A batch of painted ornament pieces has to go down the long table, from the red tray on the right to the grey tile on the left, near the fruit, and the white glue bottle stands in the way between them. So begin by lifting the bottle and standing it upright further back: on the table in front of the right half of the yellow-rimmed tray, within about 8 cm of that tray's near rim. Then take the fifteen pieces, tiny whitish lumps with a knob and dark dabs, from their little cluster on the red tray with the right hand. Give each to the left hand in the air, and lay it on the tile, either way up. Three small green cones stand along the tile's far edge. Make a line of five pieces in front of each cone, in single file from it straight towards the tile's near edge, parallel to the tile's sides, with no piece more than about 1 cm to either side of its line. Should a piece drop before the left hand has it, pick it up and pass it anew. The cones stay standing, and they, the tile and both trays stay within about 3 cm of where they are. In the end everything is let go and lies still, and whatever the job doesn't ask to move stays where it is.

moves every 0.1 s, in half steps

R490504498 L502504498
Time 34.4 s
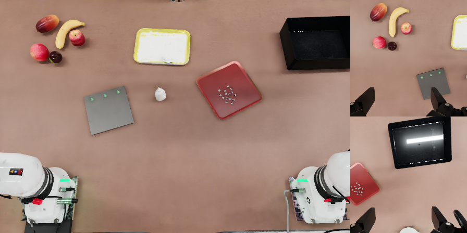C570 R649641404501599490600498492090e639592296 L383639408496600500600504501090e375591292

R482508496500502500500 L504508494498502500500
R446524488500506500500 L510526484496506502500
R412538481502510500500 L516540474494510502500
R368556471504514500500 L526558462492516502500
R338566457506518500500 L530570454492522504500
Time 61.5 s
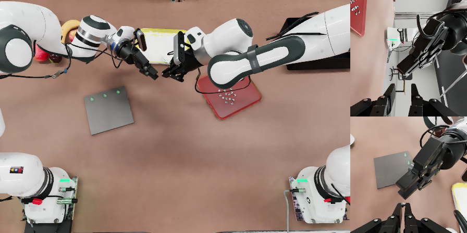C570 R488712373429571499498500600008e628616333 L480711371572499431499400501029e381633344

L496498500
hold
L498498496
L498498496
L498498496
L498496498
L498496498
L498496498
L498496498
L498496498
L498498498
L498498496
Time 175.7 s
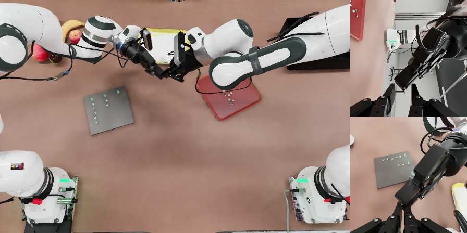C570 R488712372429571499498500600008e628616334 L486710371572499431500400501029e377636346

hold
hold
hold
hold
hold
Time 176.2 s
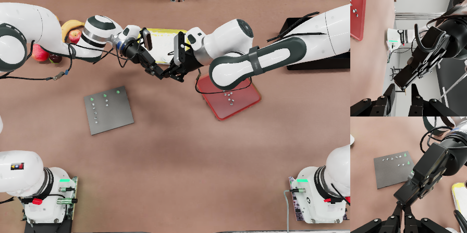C570 R488712372429571499498500600008e628616334 L486709370572500431500400500029e377635346

L498502502500500500470
L498504502500500500470
L498504502500500500471
L498502502500500500486
L500500500500500498491
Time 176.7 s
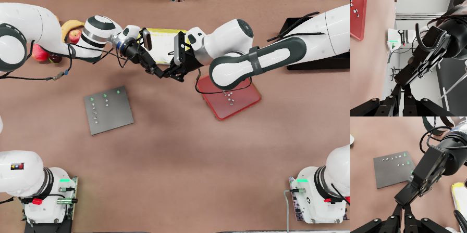C570 R488712373429571499499500600008e628616334 L486710370572500431501400500009e377635346

L500500500500500498491
L496500500500500498491
L494500500
R498500498500498500514 L492500500
L492500500
L492500500
R498500498500498500490 L494500498500500498492
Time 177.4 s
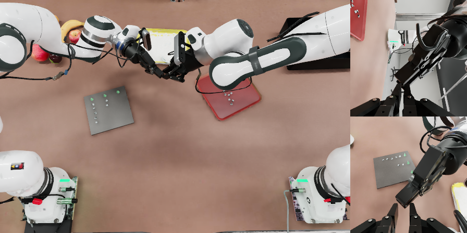C570 R488712373429571499499500600021e628616334 L486710371572500431501400500008e377635346

L496498498500502498492
R498500498500498500504 L498498496500502500492
R498500498500498500513
R498500498500498500513 L498498500
R514502500 L484500498
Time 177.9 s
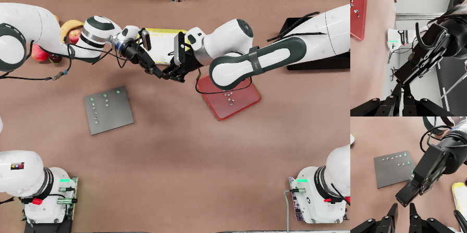C570 R489712372429571499498500600022e628616334 L485710371572500431500400500008e377635346

R528504502 L470504496
R568516504504496488500 L438516488506506512492
R604528505508492476500 L410528479512508522492
R640540507514486454500 L386538469522516542492
R664544507522482436500 L372542463530520558492
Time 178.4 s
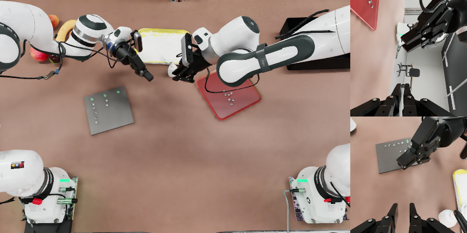C570 R501717373438578495493501600022e632613331 L472716369568511428511401494008e375630343

R680546509530480418500 L368544459538524574492
R688546515537478408500 L370546457541526586492
R688544519541480404500 L374550457545526590492
R680538521541480404500 L378554457547526592492
R672542519539480406500 L378562457549526592492
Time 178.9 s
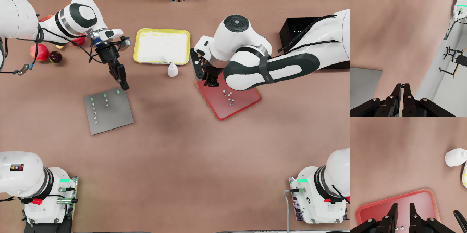C570 R530728373485599503475493597022e625602316 L449724363541553426549419469008e378613330

R668550521537478408500 L376568459549526590492
R654564523535478410500 L380578461547526588492
R640576523533476412500 L386586465547524586492
R604582519528478420500 L408586473546522580492
R572586516522480428500 L430584482542522572492
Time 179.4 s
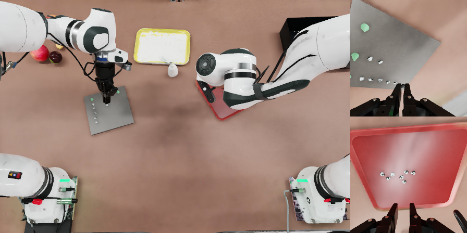C570 R563740374545585528454496589022e614605315 L424740354482581445574474438008e387603317

R532574518516484446500 L462566492534518556492
R508562522514488460500 L484552502528512540492
R496540524510494478500 L500538512518506524492
R494522524508496488500 L504532518512502512492
R496508524506498496500 L504528520508500506492
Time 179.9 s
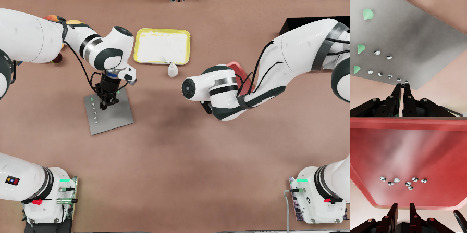C570 R566750374560572534449502586022e604615323 L420746351461581456572497430008e392604316

R498500522506498498500 L506524522508498504492
R498500518506496498500 L508522520506498504492
R500500514506496498500 L512520518506500504492
R500502510 L514520516506500502492
R500504504 L514518514
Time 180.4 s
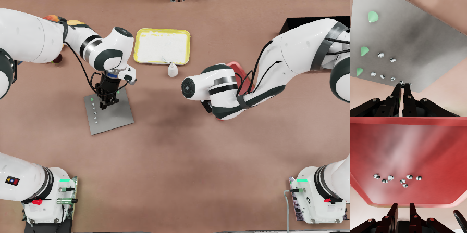C570 R566749377560571536448501586022e604616323 L419747352461582458572499431008e392604316

R500504502 L512512512
R500504500 L508506510
L504500508
L500498504
L498496500
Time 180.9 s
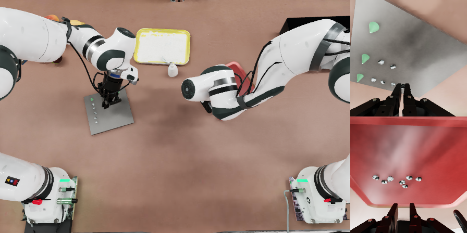C570 R566750377560571537448500585022e603616324 L421749354461582459572500431008e394606318

L498496498
L498496496
L498496496
L498496496
L498496496
L498496496
L498496496
L498496496
R500504500 L496498496
R498508500 L498502498
R498518500498500498500 L498510498
R496528500 L498520498
R494534500496500498500 L498528498
R494536500 L498534498
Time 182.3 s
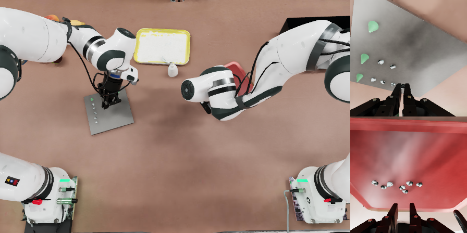C570 R566752377561571536448501585022e602618325 L421749354460582458572500431008e394606318

R494532500 L500538500
R494524502 L502538502
R496520502 L504536504
R496516502 L504534506
R496514500 L506530506
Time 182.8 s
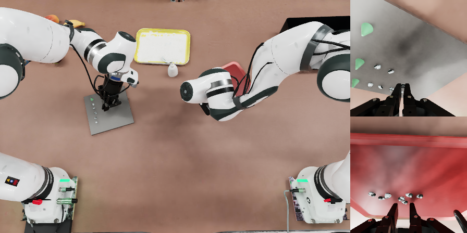C570 R565757377561571535448502586022e601621327 L420753353460581458572499430008e394608320

R496512500 L506528508
R496510500 L506524508
R496508500 L506522508
R496504500 L506520508
R496504502 L506518508
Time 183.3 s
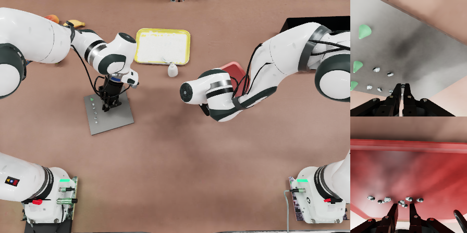C570 R565758377562571535448502586022e600622328 L420754353460581458572499430008e395608321

R496502500 L506518508
R496502500 L506518508
R498502500 L504516506
L504512504
L502506504
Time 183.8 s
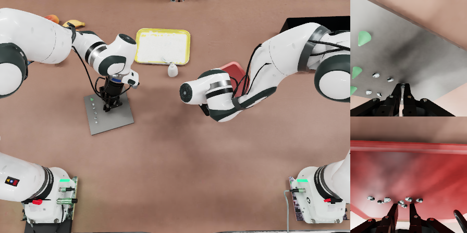C570 R565758377562570535448502586022e600622328 L420757353460582458572500431008e395609322

hold
L502496504
L502496502
hold
hold
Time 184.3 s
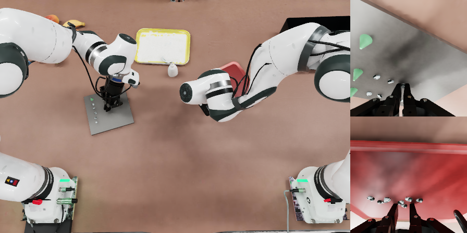C570 R565758377561570535448502586022e600622328 L421757354461582459572500431008e395609322

hold
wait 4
R498502500498500500478 L498498498500500502514
R498502500498500500478 L498498498500500502509
R500502500498500500479 L498498498500500502509
R504502494498500498492
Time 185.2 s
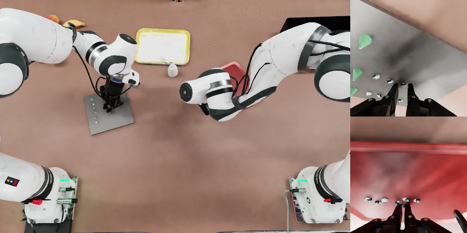C570 R564759377561571536448501585008e600622328 L421757354460582459572500431018e395609322

R504498494498500498492 L498492500
R504494494498500498492 L498486500
R500470494 L504462502498500498500
R496446494498500500492 L512440504498500496500
R472412494494504512492 L536414510492494480500
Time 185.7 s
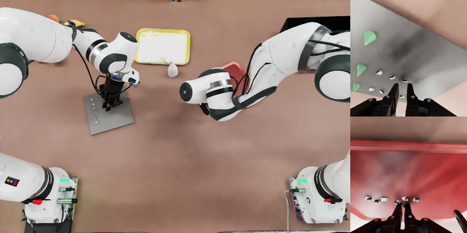C570 R564757378560571536448501585008e601621327 L421754355460581458572500431017e395609322

R448382490490508522492 L560396512484490466500
R416368485484514544492 L586392519474484444500
R394368485480518562492 L600396525466478428500
R380382485476522578492 L610408531461474416500
R378394485473526584492 L616416535459472412500
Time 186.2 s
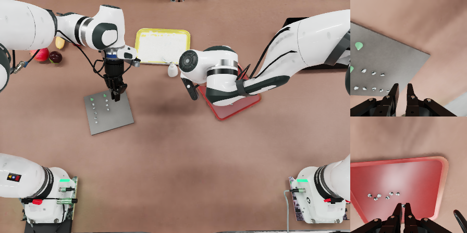C570 R545741377538589525456493589008e608611321 L435738358489582443575469441017e389605319

R378408481471526588492 L622424537459472408512
R376416475471526588492 L632430539457472406512
R374420471471526590492 L638434541455472406512
R370422471471526590492 L640434545455470404500
R370424471471524588492 L640432549457470404500
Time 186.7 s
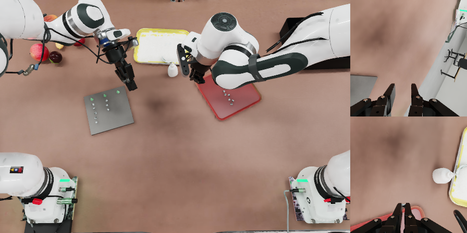C570 R514724376474596506481489597008e621606320 L459722362544551426549417472029e381614331

R366426471471524588492 L636430551457470404500
R372438473472522580492 L622432549463472414500
R378446477472518574492 L608436549466474422500
R404460481478512554492 L584448545476478440500
R428470486482508540492 L566458538484482456500
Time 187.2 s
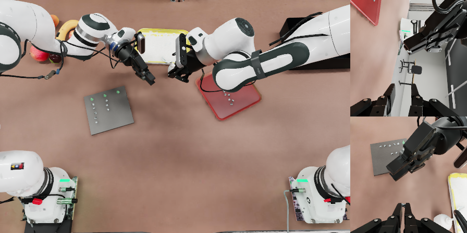C570 R493715373435576502497495600008e628613330 L478714366568509427511401498029e376630343

R454476490488504524492 L548466534492486470500
R470474494492500512492 L540468530498490478500
R482474498494498506492 L534470526500490484500
R486472498496498504492 L532474524502492486500
R488476496 L528480522500492488500
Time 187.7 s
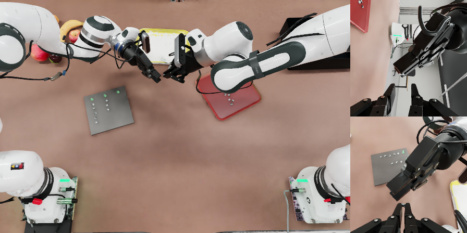C570 R489714373430572501499498600008e628618335 L483712368569503428505400500029e377634346

R490480492494498502492 L526484522500492490500
R492482492494498502492 L524486522500490490500
R494484494 L520486522500490490500
R498490496 L518486524500490490500
R502496500 L516486524500490490500
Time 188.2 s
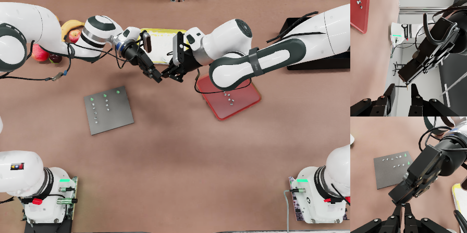C570 R488712372429571499498500600008e628617334 L484711368569503428504400500029e377635346

R504500500 L516486522500490490500
L514490518500492492500
L508496514500494494500
L504498510
L500500506
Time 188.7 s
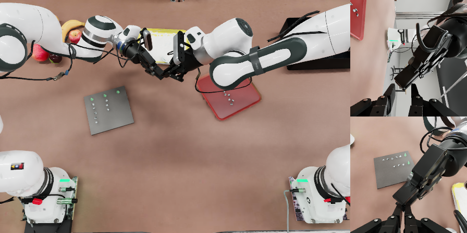C570 R488712373430571498498500600008e629617334 L486710370572500430500400500029e377636346

hold
hold
hold
hold
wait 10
L500502496500500502471
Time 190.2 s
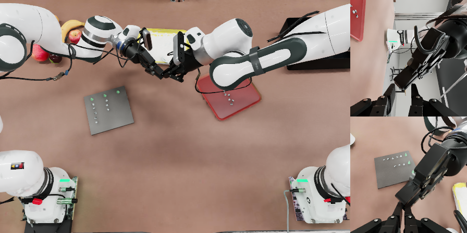C570 R488712372430571498498501600008e629617335 L486710371572499431500400500029e376636346

L500502496500500502471
L500502496500500502471
L500500496500500500484
L500498494500500500487
L500498494500500500487
L498498496500500500487
L494498496
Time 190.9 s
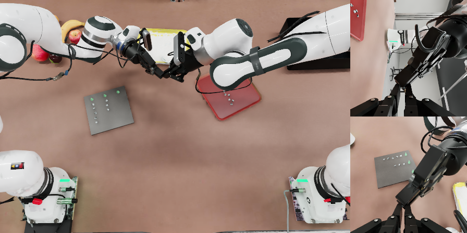C570 R488712372430571498498501600008e629617335 L486710371572500431500400500013e376636346

R498498502502500500514 L494498496
R498498502 L494498498
R498496502 L494496498
R498498504502500500490 L496496498500500500492
L496496500502500500492
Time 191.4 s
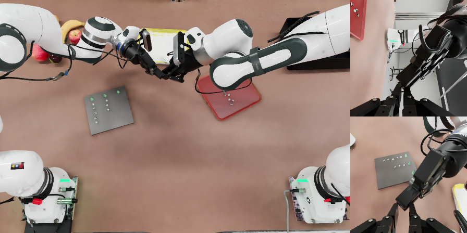C570 R488711372429570498498500600017e629617335 L486711370572500431500400501008e376636346

R502504504500500500504 L496494500502500500492
R502502502500500500509 L496494500
R502502500500500500510 L496494500
R516506500 L482498498
R530508502500502498500 L468504494
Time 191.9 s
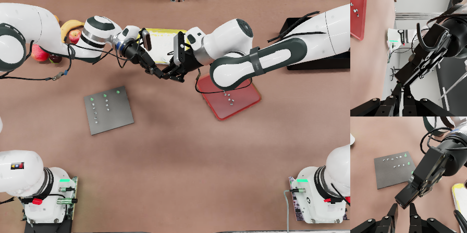C570 R488712372429570499498500600022e629617335 L486710370572500431500400500008e376636346

R566520500494506488500 L436516486506504512492
R600530501490510478500 L408530477510508522492
R634540497482518456500 L380544465522516542492
R656546493476526438500 L364550455530522558492
R668546493474532420500 L358552449538526574492
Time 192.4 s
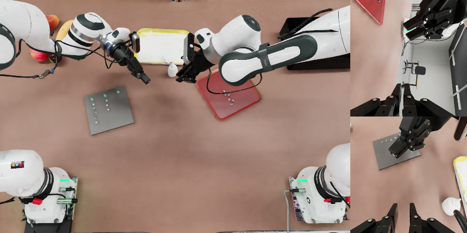C570 R502718373439579494502509600022e633613331 L472716367567515428513401493008e374628342

R674544497475538410500 L360552447541528586492
R670538503475540406500 L362554445545528592492
R660532511477542406500 L364556445545530592492
R654536517477540408500 L364562445545528592492
R654550521475538408500 L362568447545528592492
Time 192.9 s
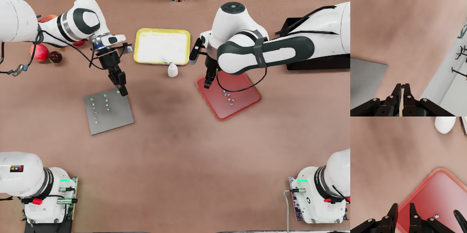C570 R535727369494598482535519592022e623605319 L445728356527566430560432459008e381607323

R650572525473538408500 L368578451545528590492
R640590527471538410500 L374586455545528588492
R614604529471538414500 L396584465542526582492
R594610529473536416500 L418580476540524576492
R562598530478530428500 L446564492532518558492
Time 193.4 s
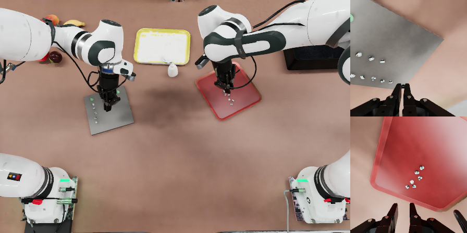C570 R558740368537583458562512578022e613620332 L425742347475583450574483435008e389601313

R538582532484522438500 L470552504526514544492
R522556532494514456500 L484538516516508526492
R516532532500508470500 L490530522508504516492
R516512530506504480500 L490526526504500510492
R522498528508502484500 L492522526504500508492
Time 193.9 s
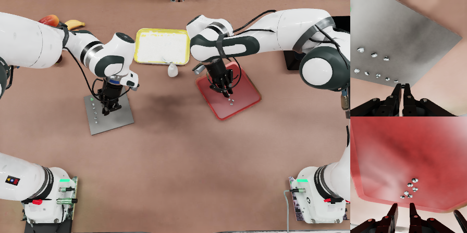C570 R559750369546572448569507572022e604638340 L423746345462582457572497431008e392602313

R526492526508500484500 L496520526504500506492
R528496522508500486500 L498518524504500506492
R528498520508500486500 L500518522504500506492
R522502516506500488500 L502516520
R514502510504498492500 L504512516
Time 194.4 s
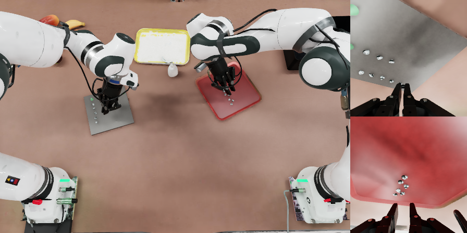C570 R561749372549571450570502572022e603639340 L422747347461582459572499431008e392603314

R506504506 L506508510
R500504502 L504502506
R498504500
L498494498
L496492498
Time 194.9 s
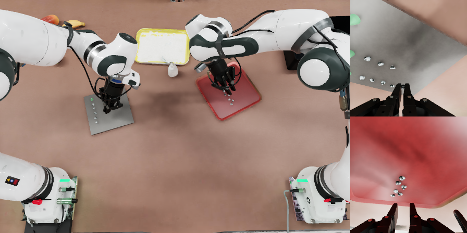C570 R562750372551571451569500572022e603639340 L423749348461582459572500431008e393604316

L496492496
L496492496
L496492496
L496492496
L496494498
L498494498
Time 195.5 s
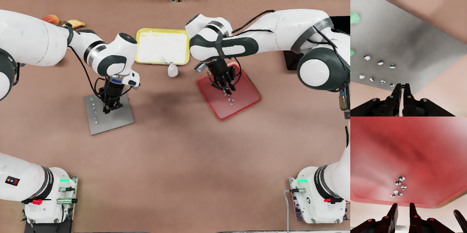C570 R562750372551571451569500572022e603639340 L423749348460582458572500431008e393604316

L498494498
L498494498
R500502500 L498498498
R500504500 L498502498
R500512500 L498512498
R500522500 L498520496
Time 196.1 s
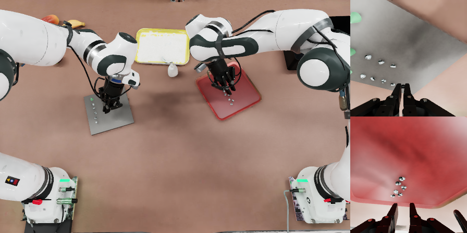C570 R562750372551571451569500572022e603640340 L423749348460582459572500431008e393604316

R500530500498500502500 L498530496
R500538502 L498538496
R496538504 L500542498
R496534506 L502544498
R494526506 L504546500
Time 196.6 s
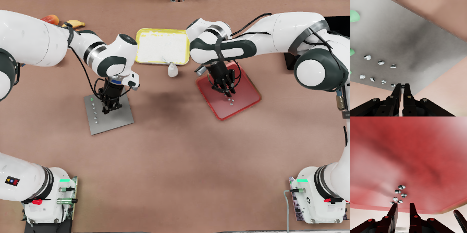C570 R563755371552569450569501572022e602643342 L422750348459582459572501431008e394605317

R494518508 L506546500
R494514508 L506544500
R494512508 L506542500
R494512508 L506538500
R494514508 L506536502
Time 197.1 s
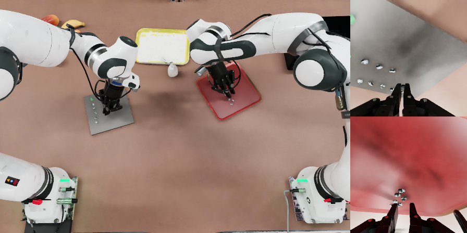C570 R563756371551569450569501572022e602643342 L421753348459581459572501431008e394606318

R494516506 L506532502
R494518506 L508530502
R494518506 L508530502
R494516508 L508530502
R494516508 L506526500
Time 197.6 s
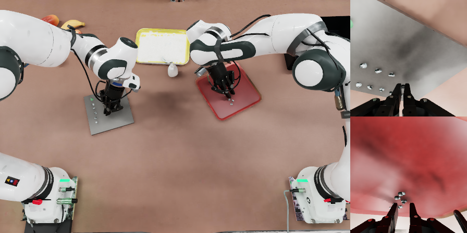C570 R563757371551569449570501572022e602644342 L422755348460582459572500431008e394607319

R494514508 L504520500
R494514506 L502510502
R494512506 L502500504
R494510506 L502494506
R494510508 L502494506
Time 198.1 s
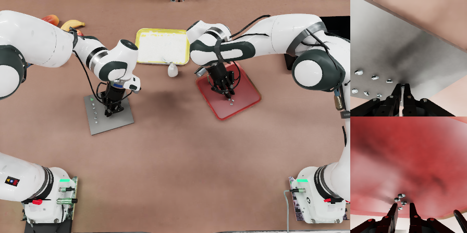C570 R563758372551570450570501572022e602645342 L422757348461582459572500431008e395608321

R494510508 L500494502
R496508506 L498496500
R498506504 L498496498
L498496498
L498496498
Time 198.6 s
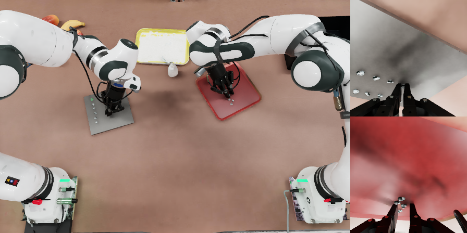C570 R562759372551570451569501572022e601645342 L423757348461582459572500431008e395608321

L498496498
L498496498
L498496498
L498496498
L498496498
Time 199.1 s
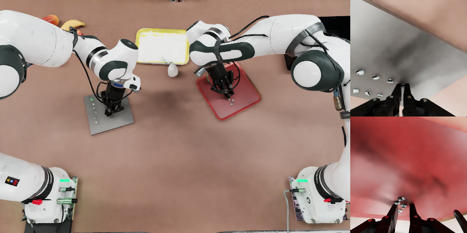C570 R562759372551570451569501572022e601645342 L422757348460582459572500431008e395608321

hold
hold
R500502500500500502478 L500498500500502500514
R500502500500500502478 L500498500500500500509
R498502500500500502479 L500498500500500500509
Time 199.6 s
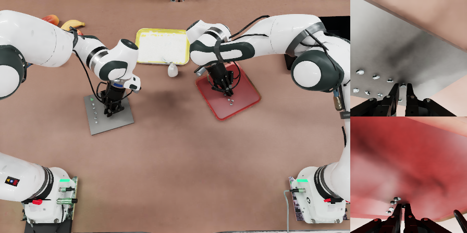C570 R562759373551571451569500573008e602645342 L422757348460582459572500431016e395608321

R496502492498502502492
R496498492498502500492 L500492500
R496494492498502500492 L500484500
R492470492 L506462502498500498500
R488446492498502502492 L512442502498500496500
